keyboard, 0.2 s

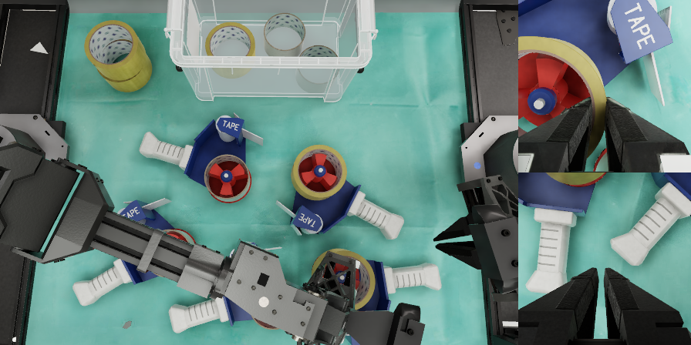R 262 538 -2, -49 87 -10, -21 0 98, 0. L 120 608 -102, 35 93 -13, -32 -1 -95, 6. Camera 687, -1 98 19, 100 1 0

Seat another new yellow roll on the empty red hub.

L> r1 s1 z15
